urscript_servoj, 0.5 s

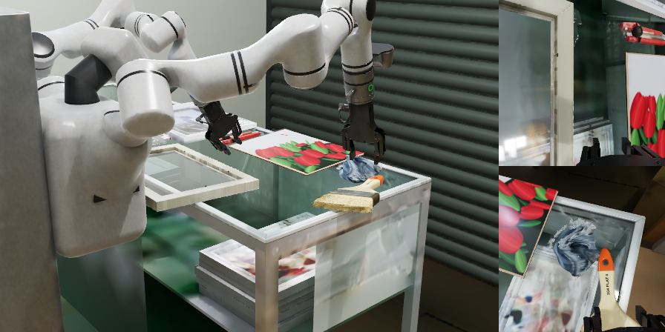R joints 72 59 -118 -53 -91 -89 182, 494 -260 95, 29 11 -95, 33 -94 -1, 49. L joints -90 -73 133 107 109 91 -2, 399 73 59, 51 -1 -86, 86 -3 51, 35. Camera -479 -1073 494, 60 73 -32, 77 -63 0
servoj([1.2599, 1.0258, -2.0633, -0.9170, -1.5826, -1.5618, 3.1807]) # right
rq_move(52) # right
servoj([-1.5750, -1.2738, 2.3143, 1.8675, 1.8947, 1.5961, -0.0295]) # left
rq_move(112) # left

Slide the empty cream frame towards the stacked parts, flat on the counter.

rq_move(49) # right
servoj([-1.5679, -1.2180, 2.2203, 1.6945, 1.6171, 1.6488, 0.1902]) # left
rq_move(82) # left
